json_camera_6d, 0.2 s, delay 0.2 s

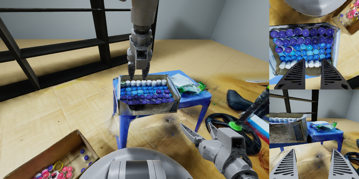R 282 167 506, 1 -27 96, 100 -2 -1, 118. L 17 -61 557, -3 57 82, -100 -1 -3, 53. Base. Camera 970, 2 -79 -61
{"right": {"position": [0.282, 0.167, 0.506], "rotation": [-0.019, -0.962, -0.271, 1.000, -0.016, -0.013], "gripper": 0.118}, "left": {"position": [0.017, -0.061, 0.557], "rotation": [0.013, 0.823, -0.568, -1.000, -0.006, -0.031], "gripper": 0.053}, "base": [0.000, 0.000, 0.000]}

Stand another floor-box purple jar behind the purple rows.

{"right": {"position": [0.282, 0.167, 0.506], "rotation": [-0.019, -0.962, -0.271, 1.000, -0.016, -0.013], "gripper": 0.118}, "left": {"position": [-0.095, -0.062, 0.547], "rotation": [0.011, 0.807, -0.591, -0.999, -0.010, -0.032], "gripper": 0.055}, "base": [0.000, 0.000, 0.000]}
